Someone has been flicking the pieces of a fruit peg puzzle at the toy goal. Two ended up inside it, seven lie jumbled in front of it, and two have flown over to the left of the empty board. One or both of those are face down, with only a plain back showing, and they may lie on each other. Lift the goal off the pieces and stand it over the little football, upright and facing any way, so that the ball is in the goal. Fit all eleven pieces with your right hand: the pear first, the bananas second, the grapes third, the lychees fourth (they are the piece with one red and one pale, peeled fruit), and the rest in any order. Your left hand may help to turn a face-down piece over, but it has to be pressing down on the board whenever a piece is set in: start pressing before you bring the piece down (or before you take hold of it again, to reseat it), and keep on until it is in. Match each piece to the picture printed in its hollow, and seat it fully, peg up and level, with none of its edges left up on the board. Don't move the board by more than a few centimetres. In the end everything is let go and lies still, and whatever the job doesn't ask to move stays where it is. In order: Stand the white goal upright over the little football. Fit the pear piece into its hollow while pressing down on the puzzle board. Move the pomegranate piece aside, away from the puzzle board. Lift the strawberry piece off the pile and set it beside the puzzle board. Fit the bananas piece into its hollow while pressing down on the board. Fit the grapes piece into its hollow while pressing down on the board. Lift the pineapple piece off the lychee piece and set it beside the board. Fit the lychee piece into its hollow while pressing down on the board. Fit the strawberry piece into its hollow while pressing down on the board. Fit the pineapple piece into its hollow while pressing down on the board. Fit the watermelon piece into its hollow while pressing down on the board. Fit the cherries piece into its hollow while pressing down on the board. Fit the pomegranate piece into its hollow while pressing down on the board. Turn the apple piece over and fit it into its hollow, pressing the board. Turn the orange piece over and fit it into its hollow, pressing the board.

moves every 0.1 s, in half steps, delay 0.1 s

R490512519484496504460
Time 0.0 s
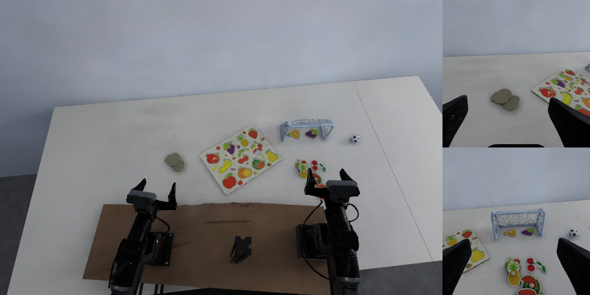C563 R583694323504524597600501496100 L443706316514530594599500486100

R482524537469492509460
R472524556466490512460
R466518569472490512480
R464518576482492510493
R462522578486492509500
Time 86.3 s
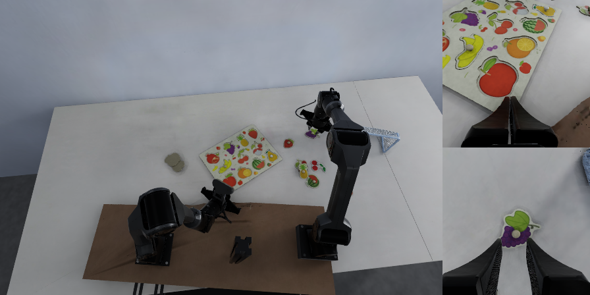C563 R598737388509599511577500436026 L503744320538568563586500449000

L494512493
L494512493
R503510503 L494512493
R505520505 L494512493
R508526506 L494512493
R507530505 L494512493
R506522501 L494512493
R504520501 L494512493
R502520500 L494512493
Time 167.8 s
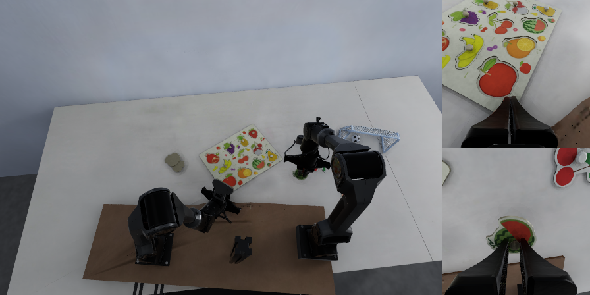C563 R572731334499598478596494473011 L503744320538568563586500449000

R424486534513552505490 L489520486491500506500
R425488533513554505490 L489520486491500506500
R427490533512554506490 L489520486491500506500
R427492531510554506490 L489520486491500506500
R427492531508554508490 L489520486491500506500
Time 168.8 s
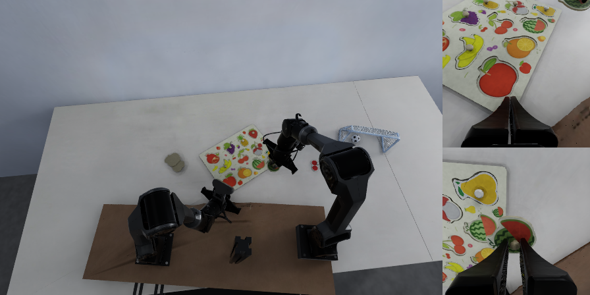C563 R544730343484598491553500415011 L503744320538568563586500449000

R431500530499552513490 L489520486491500506500
R435508531499552513490 L489520486491500506500
R443512529496548511490 L489520486491500506500
R454510525498536511490 L489520486491500506500
R472512521500524508490 L489520486491500506500
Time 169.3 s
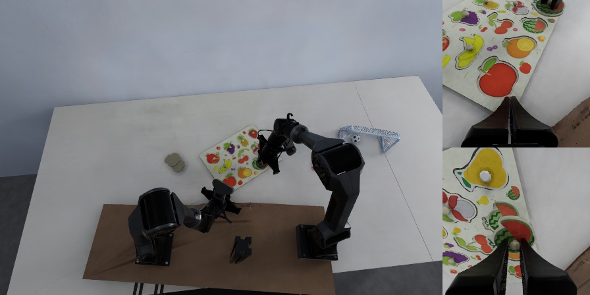C563 R535733346477597493527499404011 L503744320538568563586500449000

R486514518502514508490 L489520486491500506500
R492516518501508506490 L489520486491500506500
R493516516501506506490 L489520486491500506500
R497514515501504506490 L489520486491500506500
R500512516503504505490 L489520486491500506500
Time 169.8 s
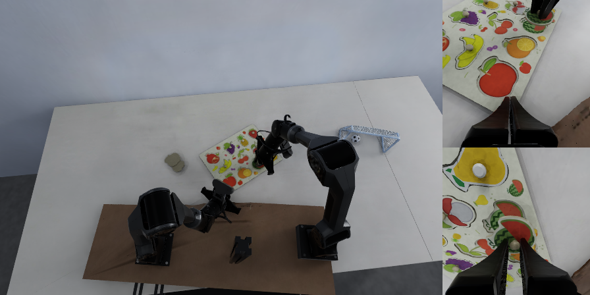C563 R533737347475596493522498402011 L503744320538568563586500449000

R499512515503504503490 L489520486491500506500
R499510513503506503490 L489520486491500506500
R500506510503504503490 L489520486491500506500
R500500510 L489520486491500506500
R499498506 L489520486491500506500
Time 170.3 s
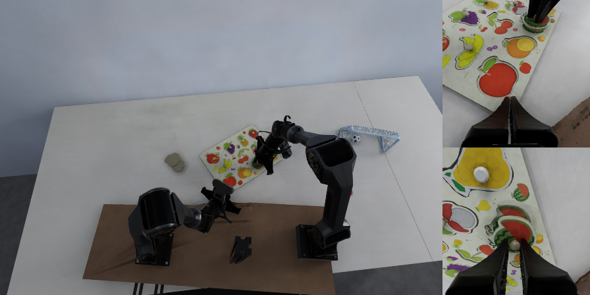C563 R533739349474596494521499402011 L503744320538568563586500449000

R501498506 L489520486491500506500
R499498506 L489520486491500506500
R499498506 L489520486491500506500
R499498504 L489520486491500506500
L489520486491500506500
L489520486491500506500
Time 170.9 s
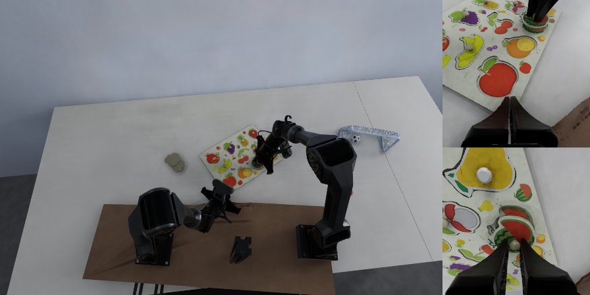C563 R533739349473596495520500402011 L503744320538568563586500449000

L489520486491500506500
L489520486491500506500
L489520486491500506500
L489520486491500506500
R502504500498502502490 L489520486491500506500
R502510500499504504490 L489520486491500506500
R504512501 L489520486491500506500
R504516501499502504490 L489520486491500506500
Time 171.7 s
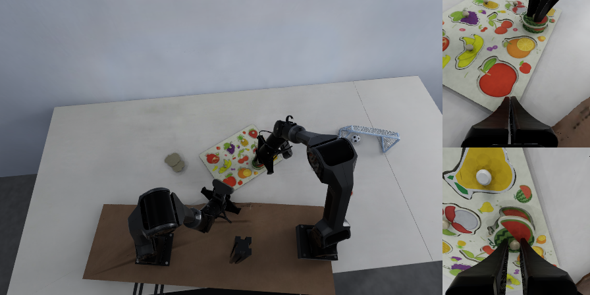C563 R533740349471596495518500402011 L503744320538568563586500449000

R504514501 L489520486491500506500
R502512500 L489520486491500506500
R502506500 L489520486491500506500
R500504498 L489520486491500506500
L489520486491500506500
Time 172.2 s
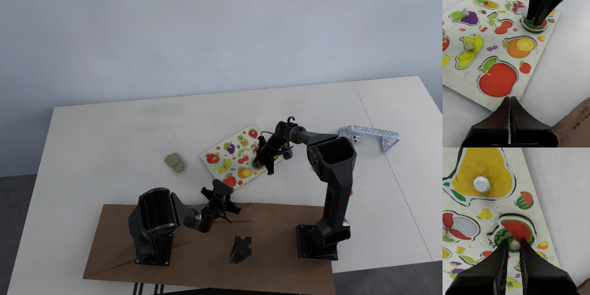C563 R534742350470595495518501402011 L503744320538568563586500449000

L489520486491500506500
L489520486491500506500
L489520486491500506500
L489520486491500506500
L489520486491500506500
L489520486491500506500
L489520486491500506500
L489520486491500506500
L489520486491500506500
L489520486491500506500
L489520486491500506500
L489520486491500506500
R500504500 L489520486491500506500
R500506500 L489520486491500506500
R500508500 L489520486491500506500
R500506500 L489520486491500506500
R500504500 L489520486491500506500
L489520486491500506500
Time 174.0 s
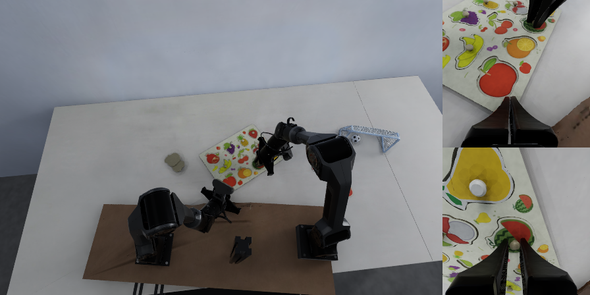C563 R534743349470595495517500402011 L503744320538568563586500449000

L489522486491500506500
L489520486491500506500
L489520486491500506500
L489520486491500506500
L489520486491500506500
L489520486491500506500
L489520486491500506500
L489520486491500506500
L489520486491500506500
L489520486491500506500
L489520486491500506500
R500500500500500500516 L489520486491500506500
R500500500500500500516 L489520486491500506500
R500500500500500500512 L489520486491500506500
L489520486491500506500
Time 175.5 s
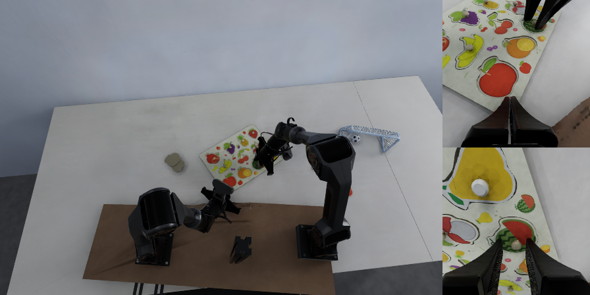C563 R534743350469595495517501402025 L503744320538568563586500449000

L489520486491500506500
L489520486491500506500
L489520486491500506500
R503474497 L489520486491500506500
R506446499 L489520486491500506500
R526434498503496495500 L489520486491500506500
R546430506508494492500 L489520486491500506500
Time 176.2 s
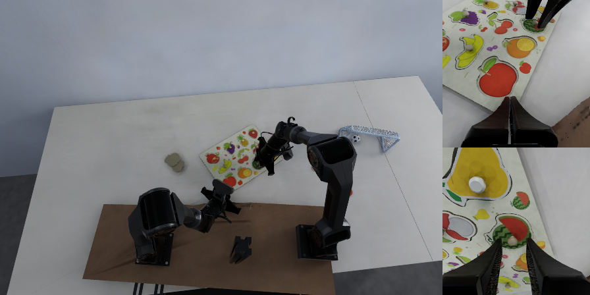C563 R535739348470595493519499402026 L503744320538568563586500449000

R568444511512492489500 L489520486491500506500
R580456509513492485500 L489520486491500506500
R585470505511490483500 L489520486491500506500
R587478503511490483500 L489520486491500506500
R589482503511488483500 L489520486491500506500
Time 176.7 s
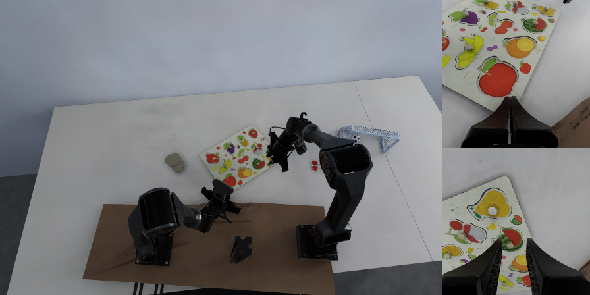C563 R549732350480598498525504403026 L503744320538568563586500449000

R589486503511488483500 L489520486491500506500
R588486507511488483500 L489520486491500506500
R588486509513490483500 L489520486491500506500
R589486511512490481500 L489520486491500506500
R590488510512488481500 L489520486491500506500
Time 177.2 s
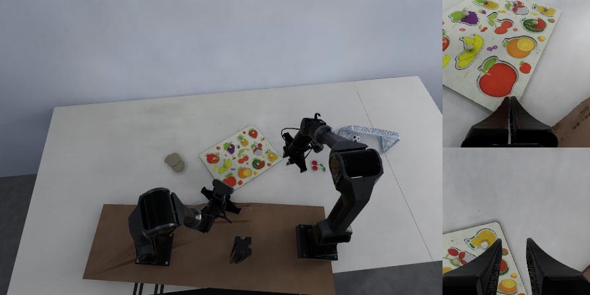C563 R566731348491600500533503406026 L503744320538568563586500449000

R591488512512488481500 L489520486491500506500
R591488512510488481500 L489520486491500506500
R589488513510490481500 L489520486491500506500
R587488513510490481500 L489520486491500506500
R562488511509492486500 L489520486491500506500
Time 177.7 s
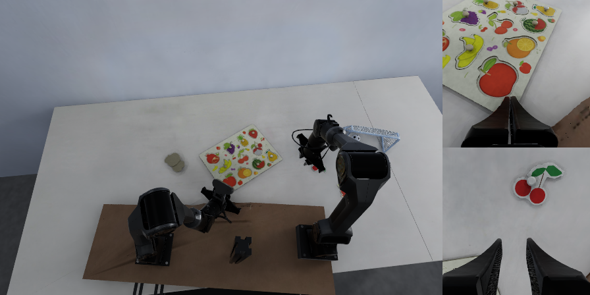C563 R583732348502600502540501409026 L503744320538568563586500449000

R556490512508492488500 L489520486491500506500
R552492511506492488500 L489520486491500506500
R554494510506494488500 L489520486491500506500
R543496511506496490500 L489520486491500506500
R533504511506496492500 L489520486491500506500
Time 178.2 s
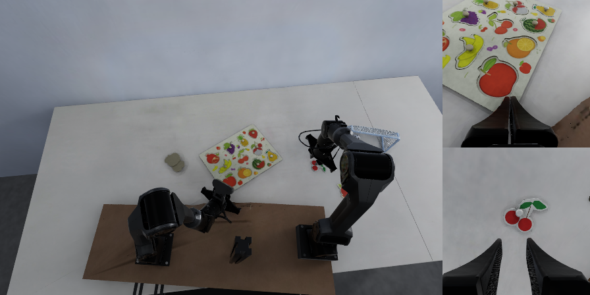C563 R593732349509599504545500411026 L503744320538568563586500449000

R525510509505496495500 L489520486491500506500
R520514508 L489520486491500506500
R518512508 L489520486491500506500
R518512508 L489520486491500506500
R518512508503498495500 L489520486491500506500
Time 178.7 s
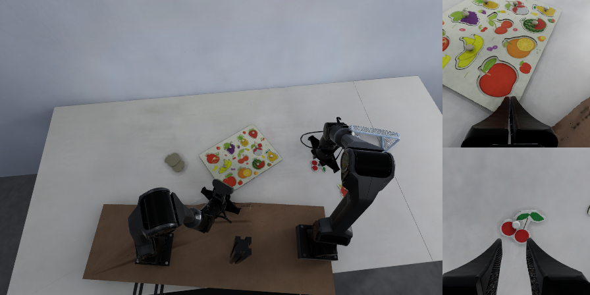C563 R596734349510599505546500411026 L503744320538568563586500449000

R518512506 L489520486491500506500
R514506507 L489520486491500506500
R510500508 L489520486491500506500
R508498508 L489520486491500506500
R508496508 L489520486491500506500
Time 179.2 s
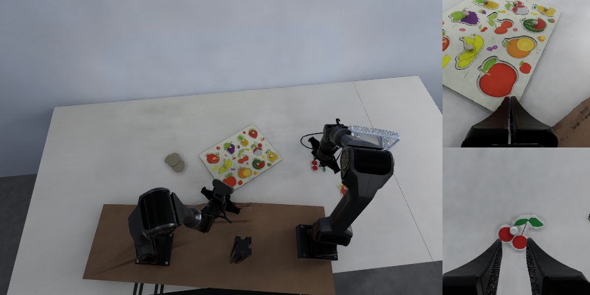C563 R597736349512599505548499412026 L503744320538568563586500449000

R508496508 L489520486491500506500
R508496508 L489520486491500506500
R508496506 L489520486491500506500
R505496505 L489520486491500506500
R503498503 L489520486491500506500
R501498504 L489520486491500506500
L489520486491500506500
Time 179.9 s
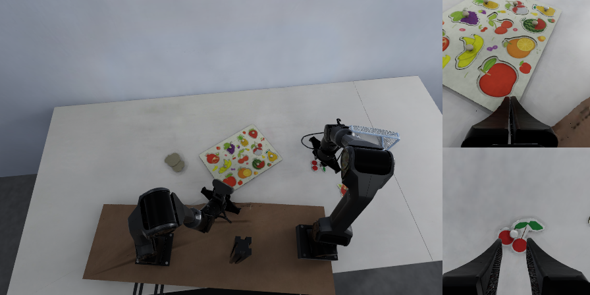C563 R598736350512599506547499412026 L503744320538568563586500449000

L489520486491500506500
L489520486491500506500
L489520486491500506500
R503510503 L489520486491500506500
R505520505 L489520486491500506500
R506526507 L489520486491500506500
R505528505 L489520486491500506500
R502520502 L489520486491500506500
R502516500 L489520486491500506500
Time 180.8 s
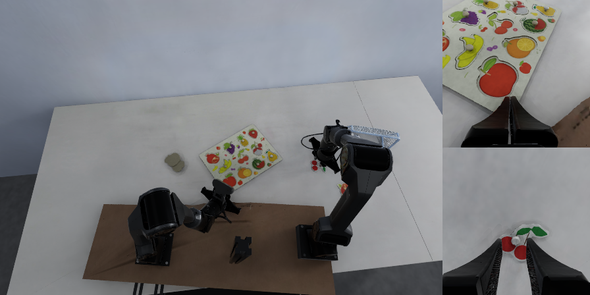C563 R599740351512599507547500412026 L503744320538568563586500449000

R500516498 L489520486491500506500
R500520498 L489520486491500506500
R499524496 L489520486491500506500
R499520494 L489520486491500506500
R498514492 L489520486491500506500
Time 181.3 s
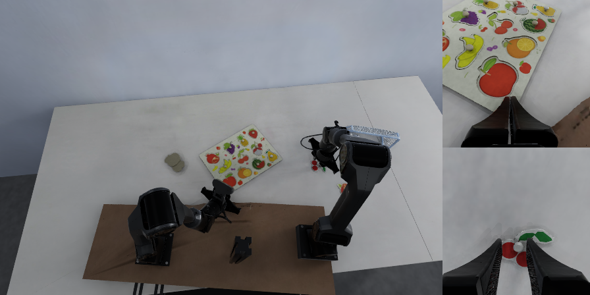C563 R599743352513599508547501412026 L503744320538568563586500449000

R498510490 L489520486491500506500
R498508490 L489520486491500506500
R498508490 L489520486491500506500
R498506492 L489520486491500506500
R499504494 L489520486491500506500
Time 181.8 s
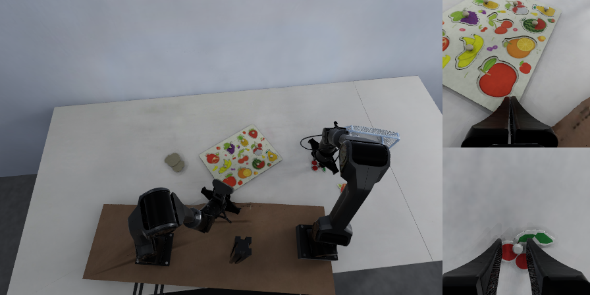C563 R599744351512599507547500412026 L503744320538568563586500449000

R499502496 L489520486491500506500
L489520486491500506500
L489520486491500506500
L489520486491500506500
L489520486491500506500
L489520486491500506500
L489520486491500506500
R500500500502500500474 L489520486491500506500
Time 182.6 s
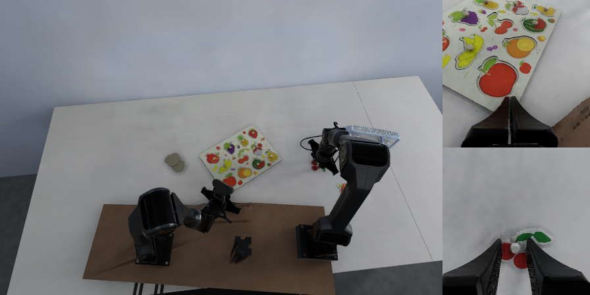C563 R599744351512599506547500412019 L503744320538568563586500449000

R500500500502500500474 L489520486491500506500
R500500500502500500489 L489520486491500506500
R500500502502500500491 L489520486491500506500
R500500500502500500491 L489520486491500506500
R500500500500500500491 L489520486491500506500
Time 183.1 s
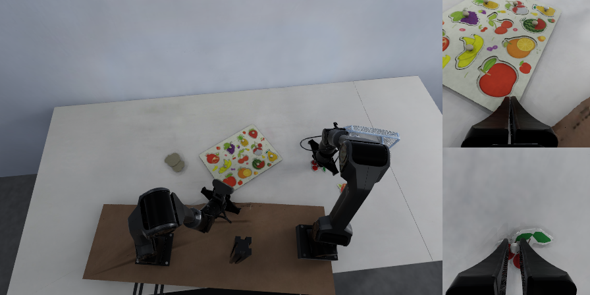C563 R599744351512599507547500412010 L503744320538568563586500449000

R496470501500498500491 L489520486491500506500
R494442501498496500491 L489520486491500506500
R476428503496480501491 L489520486491500506500
R456428504494466501491 L489520486491500506500
R440444505494456501491 L489520486491500506500
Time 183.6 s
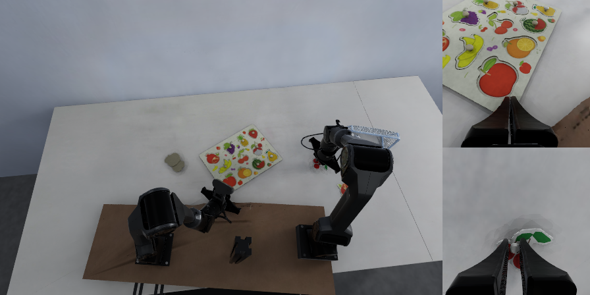C563 R597736351512599507554499416010 L503744320538568563586500449000

R431458505494452501491 L489520486491500506500
R432468507494452501491 L489520486491500506500
R432474507494450501491 L489520486491500506500
R432478507497450503491 L489522486491500506500
R432480507497450503491 L489520486491500506500
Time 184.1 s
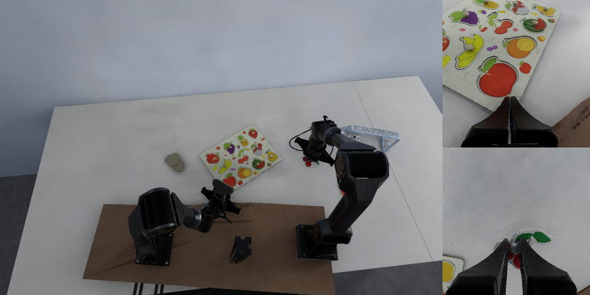C563 R583732351510599506582496443010 L503744320538568563586500449000

R432482507497450503491 L489520486491500506500
R432482507496450501491 L489520486491500506500
R430484508498450500491 L489520486491500506500
R430484508498450502491 L489520486491500506500
R430486508498450502491 L489520486491500506500
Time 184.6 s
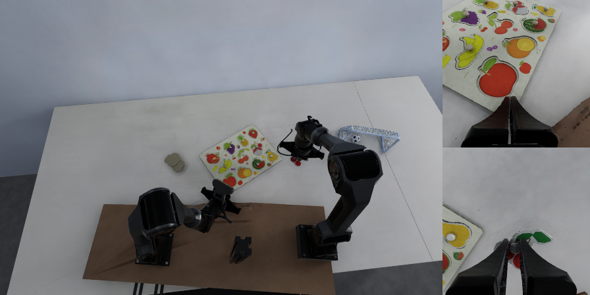C563 R571731352508599507596495472010 L503744320538568563586500449000

R430486508497450503491 L489520486491500506500
R428488506496452501491 L489520486491500506500
R427490504496450501491 L489520486491500506500
R427492502496450501491 L489520486491500506500
R427494502496450501491 L489520486491500506500
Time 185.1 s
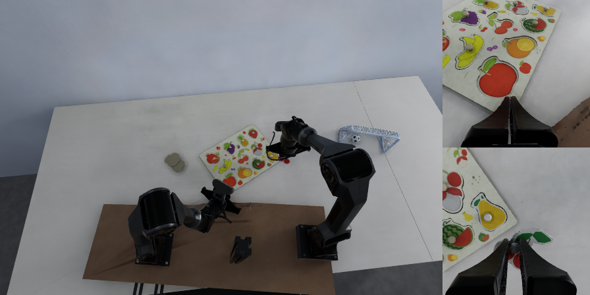C563 R557730353504600509600495508010 L503744320538568563586500449000

R427494502496450501491 L489520486491500506500
R425494503496450501491 L489520486491500506500
R425492503498450500491 L489520486491500506500
R422492501498450502491 L489520486491500506500
R422492501498450502491 L489520486491500506500
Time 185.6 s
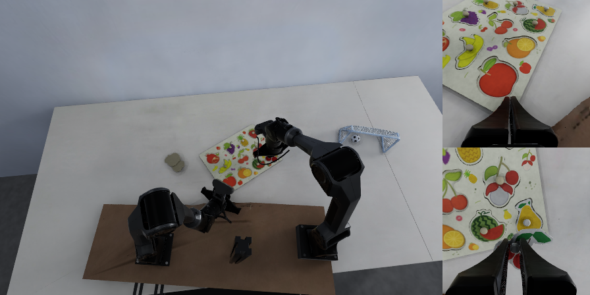C563 R543730354501600510591495542010 L503744320538568563586500449000

R420494502498450502491 L489520486491500506500
R420494502498450502491 L489520486491500506500
R420496502500450502491 L489520486491500506500
R418498502500450502491 L489520486491500506500
R418500502500450502491 L489520486491500506500
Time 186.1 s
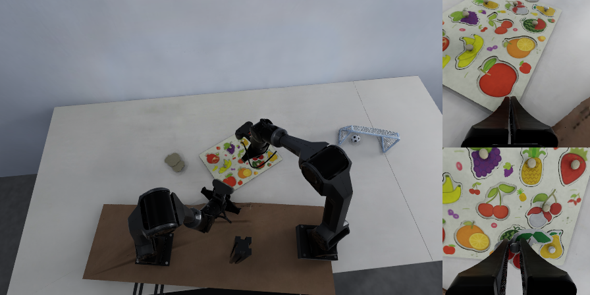C563 R528730355497599511570495571010 L503744320538568563586500449000

R423506503500452502491 L489520486491500506500
R433510503499458504491 L489520486491500506500
R445510502499466504491 L489520486491500506500
R464516504499478504491 L489520486491500506500
R479518507499488504491 L489520486491500506500
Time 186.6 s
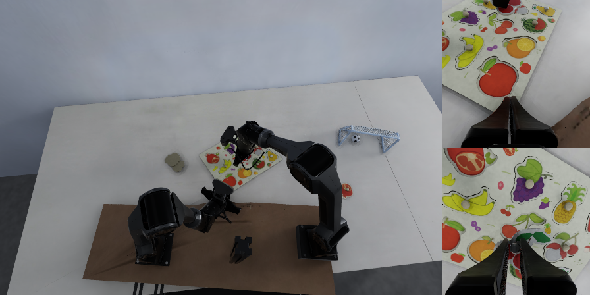C563 R517734355494599509548495588010 L503744320538568563586500449000

R485518507499494504491 L489520486491500506500
R487514507499496506491 L489520486491500506500
R490512508499498506491 L489520486491500506500
R492512508499498506491 L489520486491500506500
R495514507 L489520486491500506500
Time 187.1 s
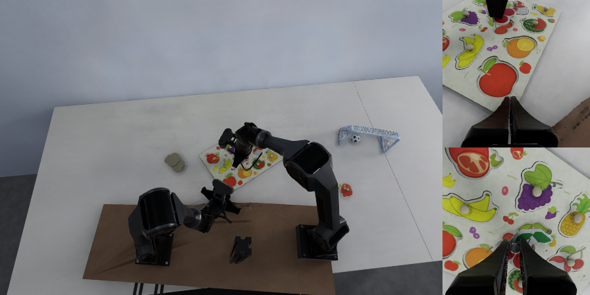C563 R515738356492599509545496589011 L503744320538568563586500449000

R497514505 L489520486491500506500
R498508502 L489520486491500506500
R498504502 L489520486491500506500
L489520486491500506500
L489520486491500506500
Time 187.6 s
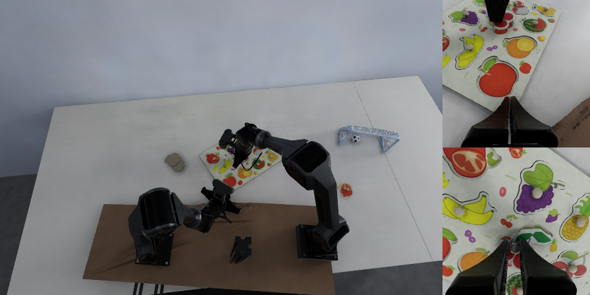C563 R515740357491599508544496590011 L503744320538568563586500449000

R496498501 L489520486491500506500
R496498501 L489520486491500506500
R496498501 L489520486491500506500
L489520486491500506500
L489520486491500506500
R498496502 L489520486491500506500
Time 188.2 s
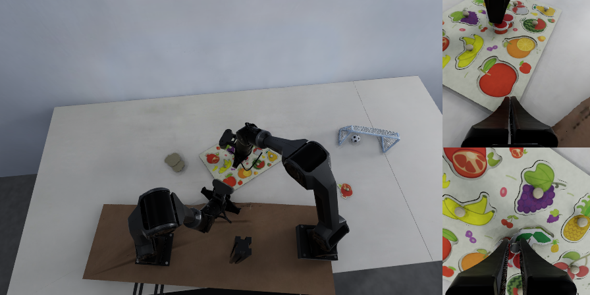C563 R515740357491599508545497589011 L503744320538568563586500449000

R498496502 L489520486491500506500
L489520486491500506500
L489520486491500506500
L489520486491500506500
L489520486491500506500
L489520486491500506500
R502504502 L489520486491500506500
R502508502498500502491 L489520486491500506500
R505512503 L489520486491500506500
R505516505499500504491 L489520486491500506500
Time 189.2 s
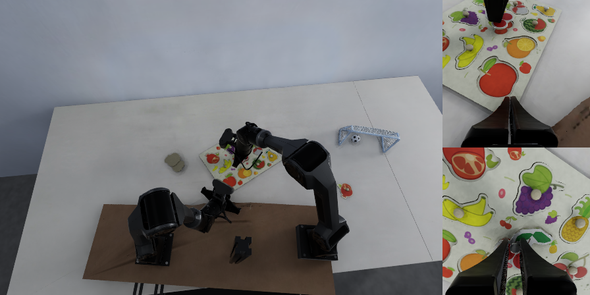C563 R515740357490599507545498589011 L503744320538568563586500449000

R505514503 L489520486491500506500
R502514502 L489520486491500506500
R502512498 L489520486491500506500
R502510498 L489520486491500506500
R503508497 L489520486491500506500
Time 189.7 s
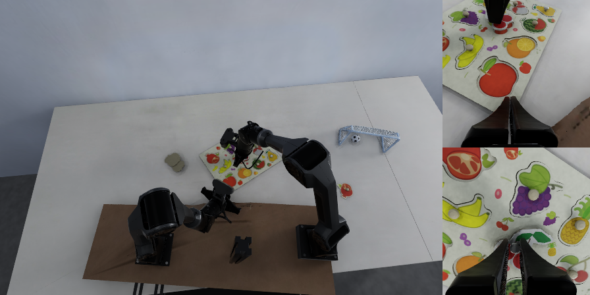C563 R516741358488599507545499589011 L503744320538568563586500449000

R503508495 L489520486491500506500
R502506498 L489520486491500506500
R500504498 L489520486491500506500
L489520486491500506500
L489520486491500506500
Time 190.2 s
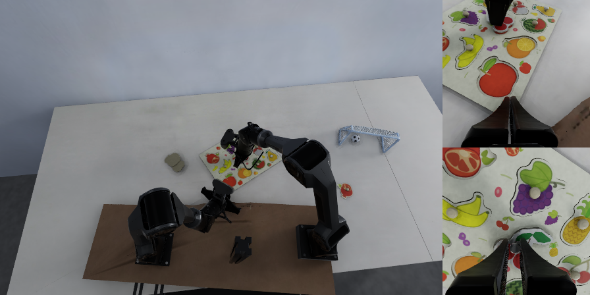C563 R516742358488599507545499589011 L503744320538568563586500449000

L489520486491500506500
L489520486491500506500
L489520486491500506500
L489520486491500506500
L489520486491500506500
L489520486491500506500
R500502500 L489520486491500506500
R500504500 L489520486491500506500
R500506500 L489520486491500506500
R500506500 L489520486491500506500
R500506500 L489520486491500506500
R500504500 L489520486491500506500
